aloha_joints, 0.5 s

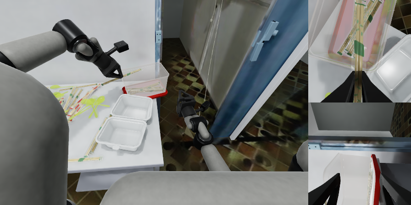R joints 22 11 -16 -115 87 -1 -3, 565 -65 42, 97 23 6, 6 2 -100, 52. L joints -51 62 -41 -107 38 49 -42, 564 211 164, 33 -40 -85, -82 -58 -5, 9. Torso joints 689. Base. Camera 64 58 510, 70 1 -72, 1 -100 -1
[-0.894, 1.082, -0.711, -1.866, 0.656, 0.854, -0.727, 0.10, 0.392, 0.183, -0.281, -2.012, 1.515, -0.015, -0.047, 0.57, 0.689, 0.000, 0.000, 0.000]

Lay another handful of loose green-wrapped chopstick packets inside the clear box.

[-1.024, 0.786, -0.781, -1.602, 0.353, 0.859, -0.997, 0.00, 0.392, 0.183, -0.281, -2.012, 1.515, -0.015, -0.047, 0.58, 0.689, 0.000, 0.000, -0.001]
